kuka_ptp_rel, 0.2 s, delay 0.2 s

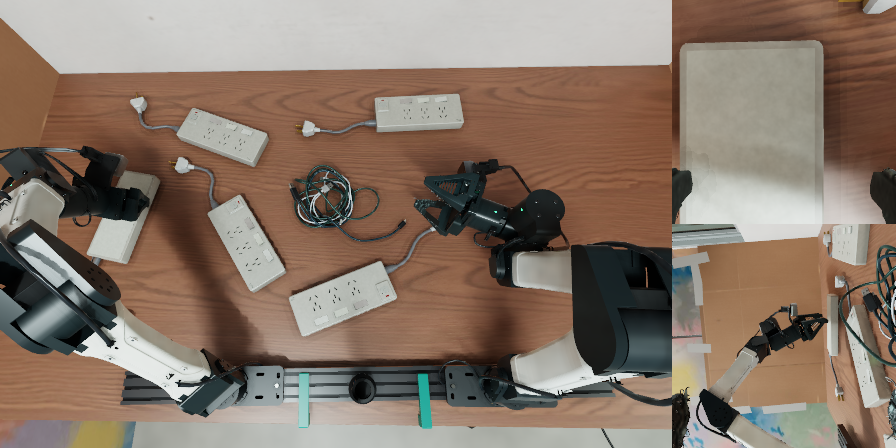R joints -2 103 26 77 -69 93, 332 -115 183, 41 91 -2, -5 1 -100, 92. L joints 41 122 88 -40 20 51, 386 517 65, 43 -7 -90, -22 -97 -3, 92. Camera 75 31 788, 32 3 -95, 0 -100 -3

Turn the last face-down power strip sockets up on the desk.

R: PTP_REL {A1 -0.08, A2 0.04, A3 -0.03, A4 0.03, A5 0.02, A6 0.01}
R: GRIP(92.4)
L: PTP_REL {A1 -0.09, A2 -0.03, A3 -0.11, A4 0.12, A5 -0.16, A6 -0.02}
L: GRIP(92.4)
